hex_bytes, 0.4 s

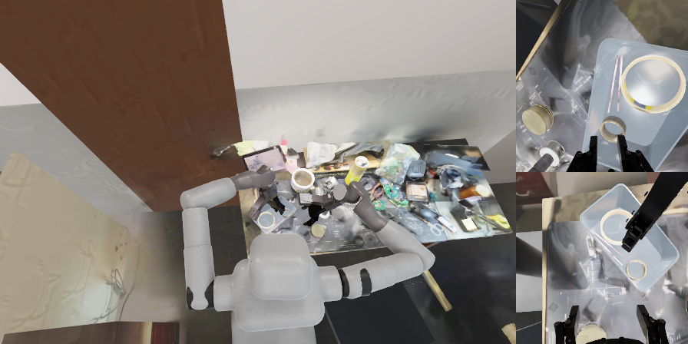R 186 1194 431, -52 85 -5, -2 4 100, 70. L 72 1247 475, 28 94 -22, -73 35 58, 24. Camera 1344, -2 87 48, 100 2 0

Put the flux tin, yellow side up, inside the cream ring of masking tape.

69E7788078045D1795000800800800800800800ABD
